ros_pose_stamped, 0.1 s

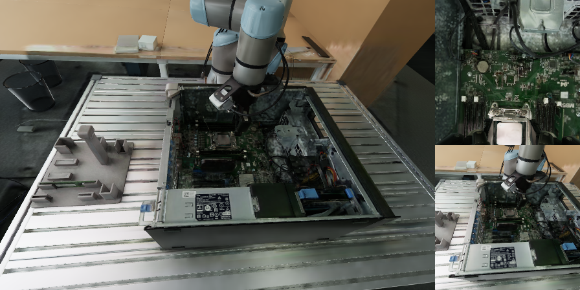R 331 -3 89, 0 -1 -100, 100 -1 0, 49. Camera 740 -135 511, -62 12 -77, 9 99 8
pose: {position: {x: 0.3312, y: -0.0030, z: 0.0891}, orientation: {x: 0.712, y: 0.702, z: -0.004, w: 0.000}}
gripper: {position: 0.0494}

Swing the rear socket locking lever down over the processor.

pose: {position: {x: 0.3314, y: -0.0107, z: 0.0992}, orientation: {x: 0.712, y: 0.702, z: -0.003, w: 0.001}}
gripper: {position: 0.0498}
